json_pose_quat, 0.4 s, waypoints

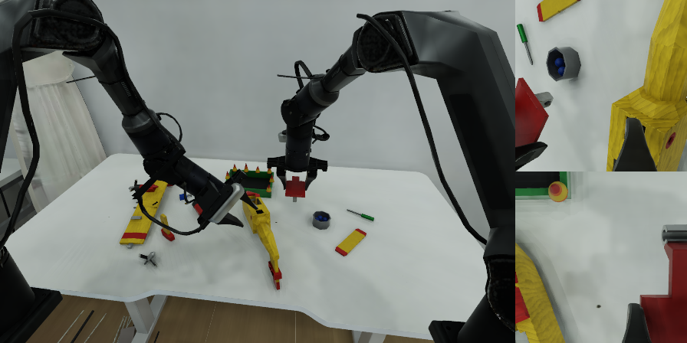R 416 -94 112, 22 -3 -98, -3 -100 2, 49. L 288 20 108, 18 -68 -71, -43 60 -68, 46. Camera -175 -57 511, 85 9 -52, 11 -99 0
{"right": {"position": [0.416, -0.094, 0.112], "rotation": [0.012, 0.994, -0.014, 0.110], "gripper": 0.049}, "left": {"position": [0.288, 0.020, 0.108], "rotation": [0.004, 0.241, -0.893, 0.380], "gripper": 0.046}}

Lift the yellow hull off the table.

{"right": {"position": [0.420, -0.101, 0.103], "rotation": [0.013, 0.994, -0.012, 0.109], "gripper": 0.005}, "left": {"position": [0.276, 0.009, 0.099], "rotation": [0.027, 0.212, -0.897, 0.386]}}
